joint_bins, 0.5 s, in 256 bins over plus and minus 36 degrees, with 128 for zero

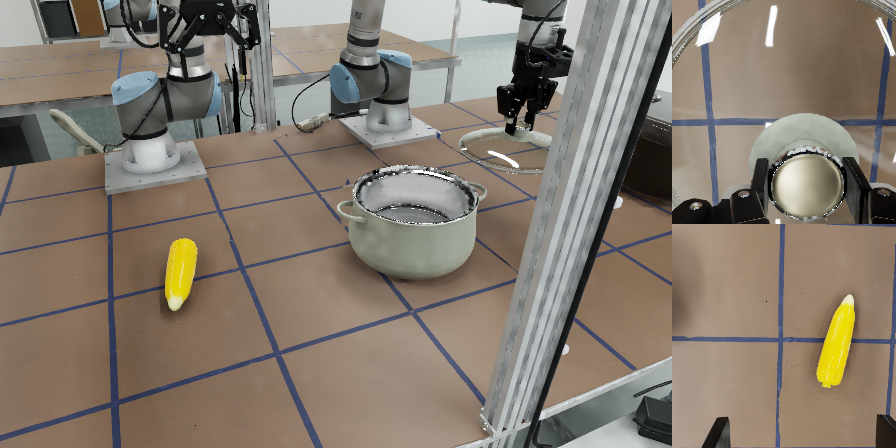R joints 90 -86 82 -90 -93 -2, 539 -252 367, 5 -4 -100, 3 -100 4, 88. L joints -78 -101 -96 -72 90 10, 577 358 209, 0 0 -100, 2 -100 0, 46. Camera 1312 -371 566, -78 33 -53, 39 92 0

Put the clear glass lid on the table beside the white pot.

128 128 128 128 128 128 255 146 129 96 159 128 146 18
